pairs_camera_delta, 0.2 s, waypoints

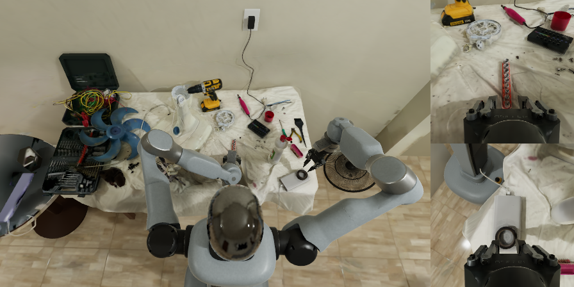R 449 124 1280, -20 60 77, -48 -75 46, 29. L 96 63 1416, 11 -24 96, 99 11 -9, 39. Camera 1273, -2 -51 -86

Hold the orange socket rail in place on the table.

R: grip=-1 | L: position x=+0 y=+0 z=+4 rotation rx=-0.2 ry=-0.1 rz=-0.3 grip=-1
